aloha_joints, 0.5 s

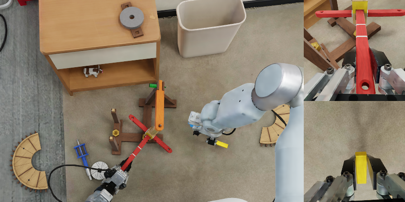R joints 25 73 -129 85 102 -29 2, 361 -239 79, -8 -15 -99, 87 -50 1, 17. L joints 90 -57 -10 -93 4 -9 13, 334 111 120, 66 -57 -49, -73 -64 -23, 18. Camera 97 64 1443, 33 -6 -94, -18 -98 0
[1.563, -1.001, -0.179, -1.628, 0.072, -0.156, 0.228, 0.18, 0.444, 1.279, -2.255, 1.478, 1.782, -0.510, 0.040, 0.17]

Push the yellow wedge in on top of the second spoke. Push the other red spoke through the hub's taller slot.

[1.525, -1.027, -0.161, -1.611, 0.084, -0.134, 0.232, 0.00, 0.444, 1.279, -2.255, 1.478, 1.782, -0.510, 0.040, 0.00]
